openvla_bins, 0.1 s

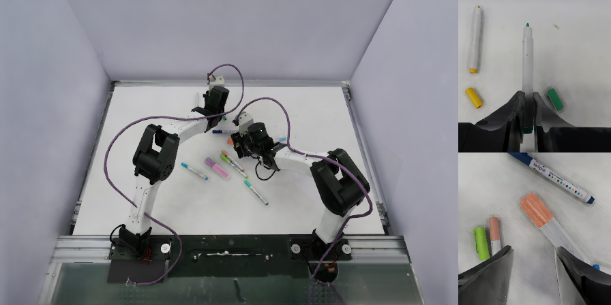R 46 -34 1040, -47 -30 83, 82 -50 28, 39. L -59 -195 1112, -4 -49 87, 100 -3 3, 11. Camera 954, 1 -50 -87

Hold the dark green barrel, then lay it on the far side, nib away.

128 128 128 128 128 128 110 131 122 131 129 128 128 0
